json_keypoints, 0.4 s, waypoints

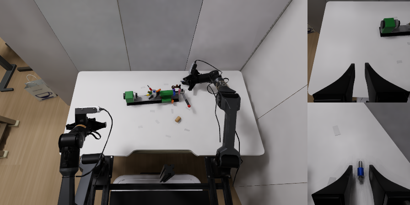R 552 -180 17, 29 71 -64, 93 -36 2, 28. L 168 317 260, 64 4 -77, 6 -100 -1, 17. Camera -126 32 1012, 46 0 -89, 0 -100 0
{"right": {"points": [517.3, -265.1, 94.1, 529.2, -171.2, 16.5, 574.0, -188.4, 17.4]}, "left": {"points": [91.0, 312.6, 351.6, 168.8, 299.0, 259.4, 166.8, 335.8, 259.6]}}

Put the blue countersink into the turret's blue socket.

{"right": {"points": [516.4, -265.6, 93.6, 541.5, -176.2, 17.0, 560.1, -183.4, 17.3]}, "left": {"points": [91.0, 312.6, 351.7, 168.8, 298.7, 259.4, 166.7, 336.3, 259.6]}}
